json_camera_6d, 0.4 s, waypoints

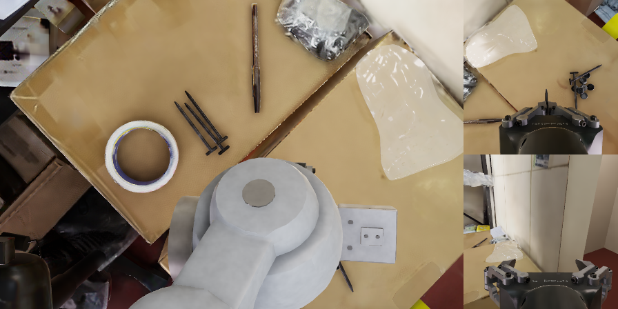R 452 160 578, -26 -94 23, 97 -26 5, 102. L 84 52 609, 22 -2 97, -3 100 3, 3. Camera 720, 7 4 -100
{"right": {"position": [0.452, 0.160, 0.578], "rotation": [-0.011, -0.232, -0.973, 0.965, -0.256, 0.051], "gripper": 0.102}, "left": {"position": [0.084, 0.052, 0.609], "rotation": [0.974, 0.034, -0.223, -0.029, 0.999, 0.026], "gripper": 0.003}}

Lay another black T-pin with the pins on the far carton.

{"right": {"position": [0.452, 0.160, 0.578], "rotation": [-0.011, -0.232, -0.973, 0.965, -0.256, 0.051], "gripper": 0.102}, "left": {"position": [0.025, -0.004, 0.624], "rotation": [0.878, 0.423, -0.224, -0.435, 0.900, -0.005], "gripper": 0.000}}
